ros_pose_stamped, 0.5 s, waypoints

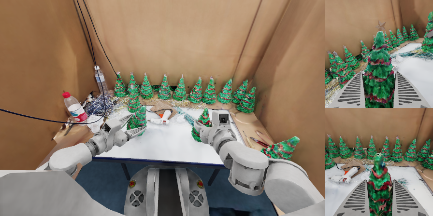R 211 -169 144, 88 -1 -47, -1 -100 0, 68. L 243 153 117, 81 -53 -27, -59 -76 -29, 86. Base. Camera -229 28 595, 77 0 -63, 0 -100 0
right_pose: {position: {x: 0.2115, y: -0.1685, z: 0.1444}, orientation: {x: 0.856, y: -0.002, z: 0.517, w: 0.004}}
right_gripper: {position: 0.0682}
left_pose: {position: {x: 0.2427, y: 0.1530, z: 0.1169}, orientation: {x: 0.720, y: -0.338, z: 0.600, w: 0.084}}
left_gripper: {position: 0.0862}
base: {forward: 0.0000, left: 0.0000, turn_left: 0.000}

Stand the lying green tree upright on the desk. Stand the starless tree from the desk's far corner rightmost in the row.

right_pose: {position: {x: 0.1835, y: -0.1229, z: 0.1271}, orientation: {x: 0.856, y: 0.006, z: 0.517, w: 0.005}}
right_gripper: {position: 0.0623}
left_pose: {position: {x: 0.2384, y: 0.1358, z: 0.1019}, orientation: {x: 0.705, y: -0.210, z: 0.658, w: 0.160}}
left_gripper: {position: 0.0813}
base: {forward: -0.0001, left: 0.0000, turn_left: 0.000}
